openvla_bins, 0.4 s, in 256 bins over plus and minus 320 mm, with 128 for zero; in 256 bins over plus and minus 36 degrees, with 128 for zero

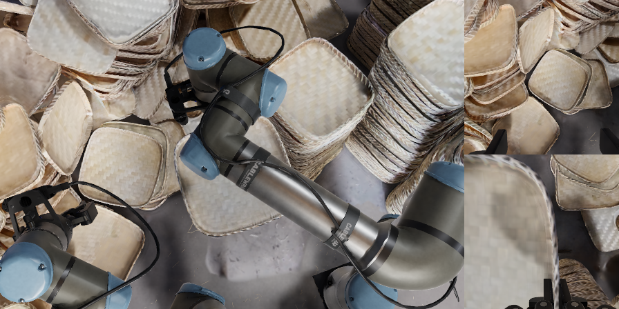R -35 -71 1070, 3 37 93, -32 -88 36, 8. L -347 120 930, -18 -17 97, 94 -33 11, 87. Camera 1541, 0 -29 -96

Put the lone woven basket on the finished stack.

147 94 140 124 118 100 1 128 128 128 128 128 128 254
